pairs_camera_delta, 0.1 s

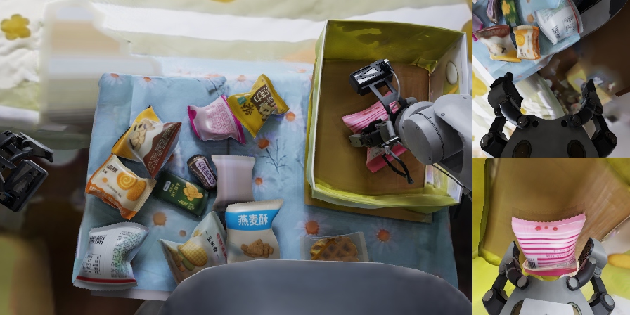R 271 -59 1046, -14 -8 99, 89 -44 9, 120. L -338 47 885, 39 41 83, -56 82 -14, 120. Camera 1054, 0 -16 -99

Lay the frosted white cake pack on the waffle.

R: position x=+0 y=+0 z=+0 rotation rx=-0.1 ry=+0.0 rz=+0.0 grip=+1 | L: position x=+0 y=+0 z=+0 rotation rx=+0.0 ry=-0.1 rz=+0.0 grip=+1
